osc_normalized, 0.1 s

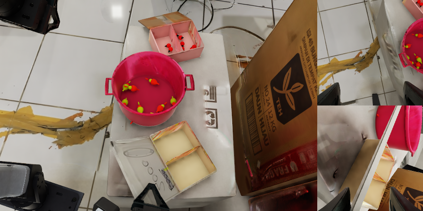R 65 -21 457, 79 14 -59, 60 0 80, 42. L 276 270 643, 44 -3 -90, -2 -100 2, 66. Camera -6 -5 1049, 42 4 -91, 29 -95 10

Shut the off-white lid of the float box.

[0.052, -0.054, 0.048, 0.102, 0.100, -0.048, 0.16, 0.000, 0.000, 0.000, 0.000, 0.000, 0.000, -0.32]
